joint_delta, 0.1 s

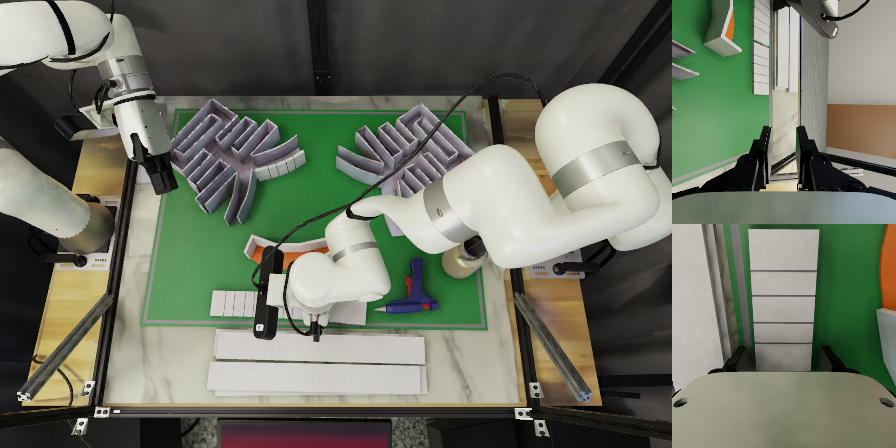R joints 20 29 -71 1 41 21, -180 -15 17, 0 1 -100, 100 -5 0, 70. L joints 52 -27 -27 -44 93 -122, 18 277 213, -79 -25 -56, -58 1 82, 21. Camera -332 -57 970, 34 1 -94, 0 -100 -1

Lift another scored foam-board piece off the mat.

R500503500501499499501 L500500500500500500501
